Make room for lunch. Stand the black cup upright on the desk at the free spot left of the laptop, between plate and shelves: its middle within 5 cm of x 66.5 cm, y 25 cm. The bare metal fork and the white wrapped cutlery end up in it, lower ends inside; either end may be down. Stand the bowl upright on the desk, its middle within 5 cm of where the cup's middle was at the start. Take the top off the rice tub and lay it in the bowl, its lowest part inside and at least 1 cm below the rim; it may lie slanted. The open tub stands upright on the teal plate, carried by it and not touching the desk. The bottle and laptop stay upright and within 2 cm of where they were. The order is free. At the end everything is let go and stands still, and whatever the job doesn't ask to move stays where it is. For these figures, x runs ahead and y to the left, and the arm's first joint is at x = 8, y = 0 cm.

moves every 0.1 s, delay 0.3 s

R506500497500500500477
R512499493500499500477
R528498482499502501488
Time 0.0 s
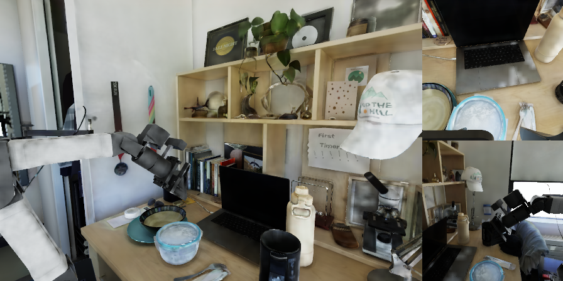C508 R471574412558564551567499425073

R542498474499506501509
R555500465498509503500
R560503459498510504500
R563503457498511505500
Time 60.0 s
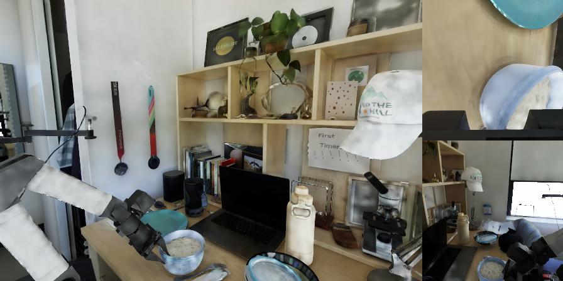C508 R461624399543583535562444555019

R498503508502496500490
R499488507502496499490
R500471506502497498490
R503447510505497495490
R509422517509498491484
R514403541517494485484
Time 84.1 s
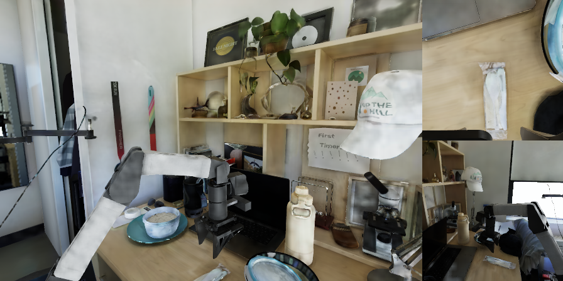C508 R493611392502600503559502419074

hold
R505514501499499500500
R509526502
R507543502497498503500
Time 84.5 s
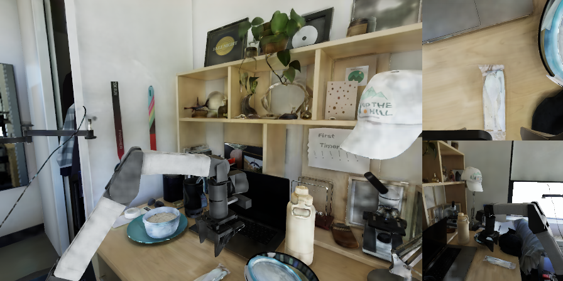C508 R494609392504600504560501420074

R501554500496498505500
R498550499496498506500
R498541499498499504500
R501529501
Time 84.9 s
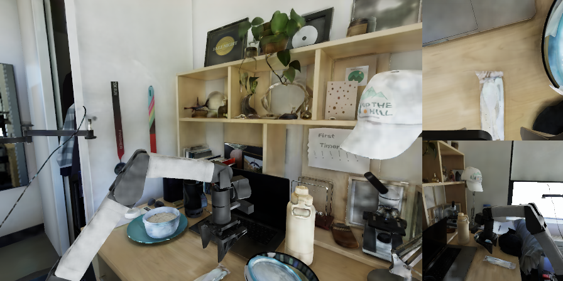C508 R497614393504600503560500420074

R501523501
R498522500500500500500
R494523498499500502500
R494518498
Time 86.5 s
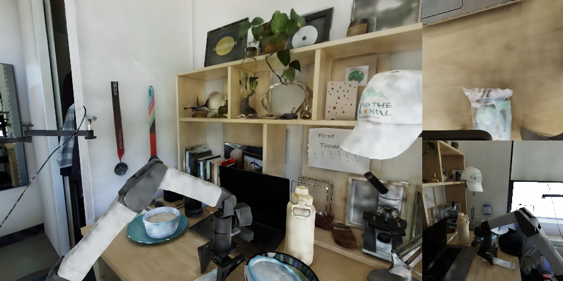C508 R495635391496600499561501421074

R499507500500500500460
R499507500500500500460
R499506499501501501460
R499506499501501501460
R500506499501501501460
R499506500501501501460
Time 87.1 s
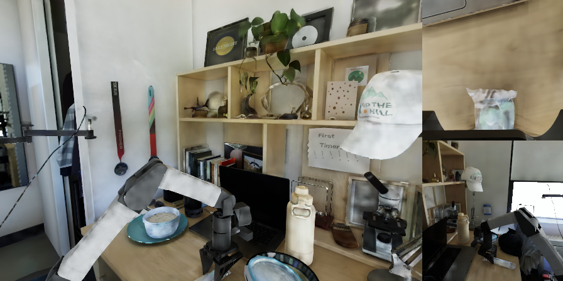C508 R495636392497600498562500422049

R496494499501499501490
R492481498502497502490
R495462504505496498490
R498443511509496494490
R497427528514495488490
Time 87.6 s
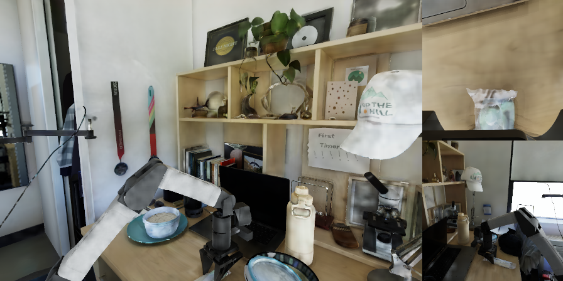C508 R495636392497600498562500422048

R497417543518494483490
R490419559521491481490
R483426567522490482490
R480434569522491483490
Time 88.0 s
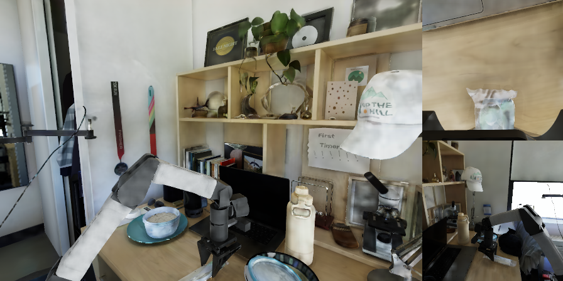C508 R493629393498600502564503423048

R479439567522492484490
R478440565522493484490
R479438565523493483490
R479434566524493483490
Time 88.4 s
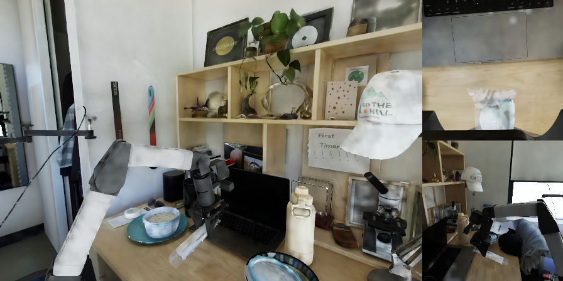C508 R489608412516596522574503432048

R480432566525492483490
R479432565525492483490
R479428565525492483490
R480428558524492484490
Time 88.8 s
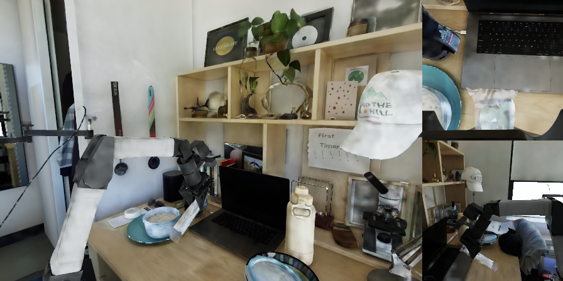C508 R480593436527586544582504443048

R482428551522493485490
R489438535518496487490
R494448523514499490490
R498458513511500492490
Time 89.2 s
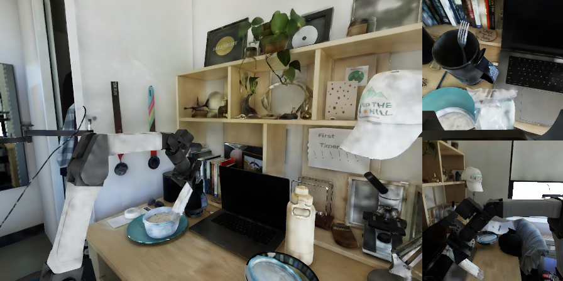C508 R472583456529573561589503454048

R498462508509501494490
R500465504508501495490
R500467503508501496490
R500469501507501496490
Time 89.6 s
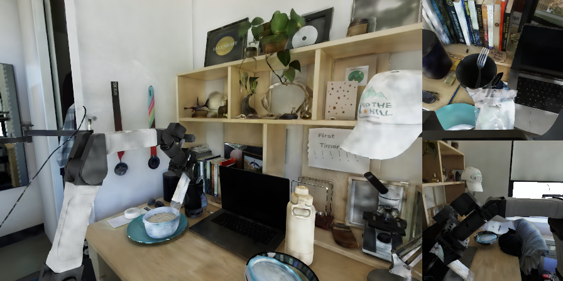C508 R469576464531565569591501458048

R500470500507501497490
R500471500506501497490
R499471500506501497490
R499473499505501497490
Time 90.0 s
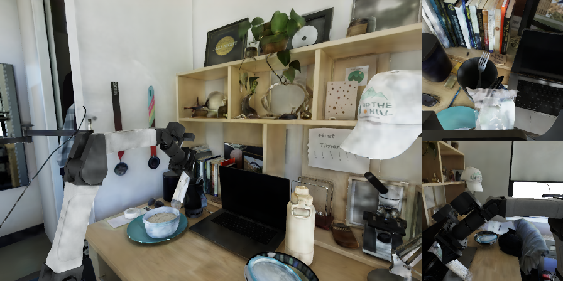C508 R469575465532564570591501458048

R498480498504500498490
R498489497
R498497498
R499504499
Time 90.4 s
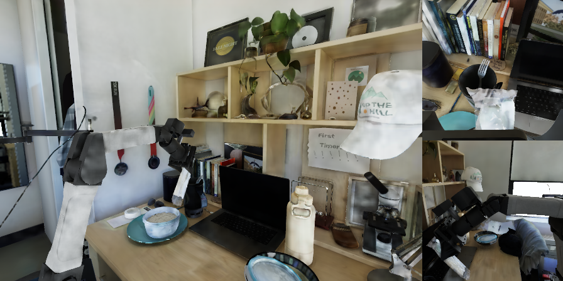C508 R469569466534560572590501457048

R500506500
R500505500
R500506500
R500505500
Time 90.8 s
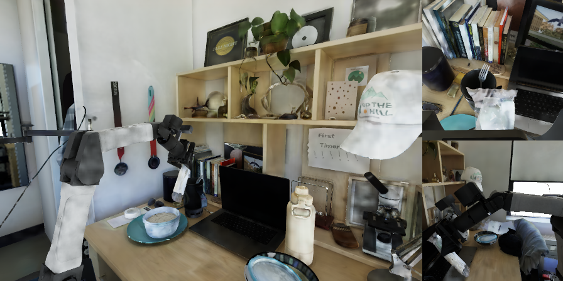C508 R469566465535558574590500457048

R500505500
R500505500
R500505500
R500505500
R503489512506502497490
R506473523513503493490
R503452538522502488490
R500435550529502485490
R501432561532500484490
R504434568532500485490
R518455572530501486490
R530475573526502488490
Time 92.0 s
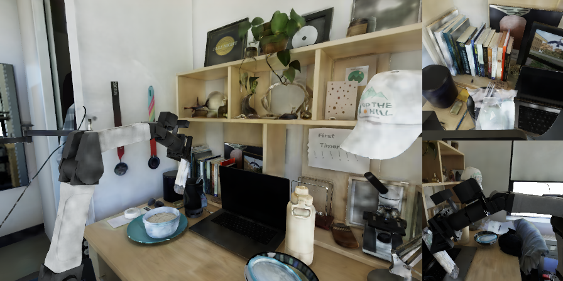C508 R467557475539543581590500457048

R526512551517502492490
R517538529511502495490
R506553507505502498490
R503553499503502499490
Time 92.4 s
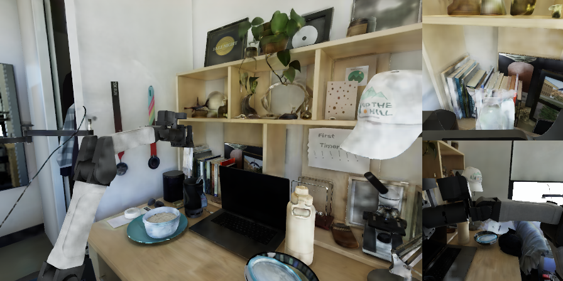C508 R469545495540518590591499459048

R501541494504501499490
R500531494505501498490
R500519496505501498490
R501511499505501498490
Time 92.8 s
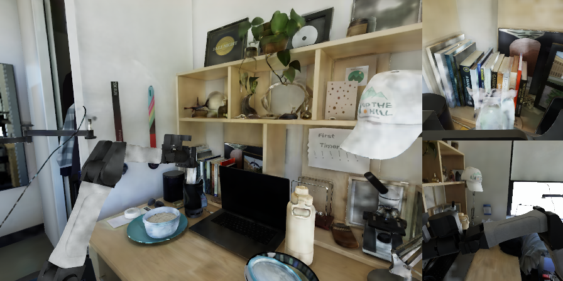C508 R472574500541522589591499458048

R503505503505501498490
R504511504503501499490
R503512502
R503514501
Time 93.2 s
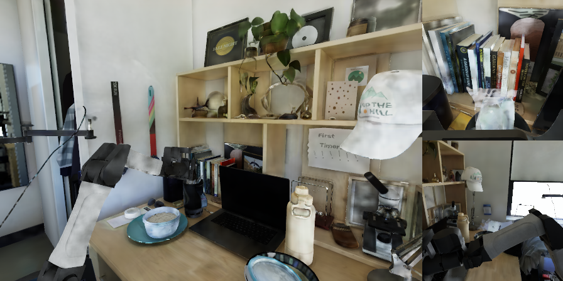C508 R472586499541524588591499458048

R503513500500501501521
R503510500500501500521
R502509500500501500520
R502509500
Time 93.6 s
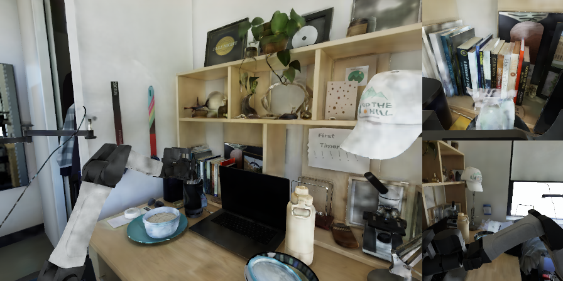C508 R472586499541521589591499458048

R502510500
R501508500
R501505500
hold
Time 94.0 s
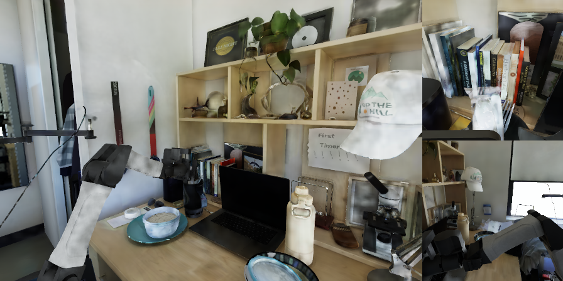C508 R472587499541521589591500458068

R500497500
R500497500
R500498500
R500498500
